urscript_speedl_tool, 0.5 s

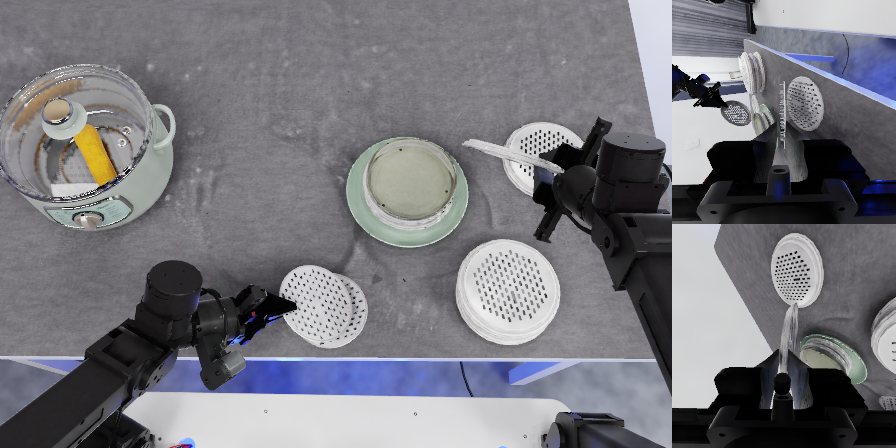R 274 718 380, -19 65 74, -36 65 -67, 10. L -86 800 194, 83 49 26, -48 87 -13, 11. Camera 884, -2 93 37, 100 2 0

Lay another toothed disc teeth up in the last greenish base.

speedl(in_tool([0.000, 0.000, 0.000, 0.00, 0.00, 0.00]), a=5) # right
rq_move(255) # right
speedl(in_tool([-0.049, -0.153, 0.026, -0.26, -0.35, -0.34]), a=5) # left
rq_move(255) # left
